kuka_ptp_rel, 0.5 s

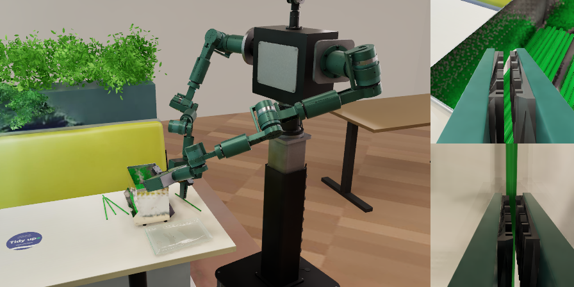R joints -66 83 52 -75 15 83 -45, 415 -164 30, 14 1 -99, 99 8 14, 4. L joints 19 105 -131 5 -29 33 91, 610 -81 169, 30 -85 -44, -94 -34 0, 5. Torso joints 124. Base. Camera 1218 1363 896, -50 -79 -34, -84 54 0

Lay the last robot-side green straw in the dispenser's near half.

R: PTP_REL {A1 5.44, A2 -4.97, A3 6.22, A4 -13.74, A5 8.11, A6 19.64, A7 4.96}
R: GRIP(0.4)
L: GRIP(3.4)
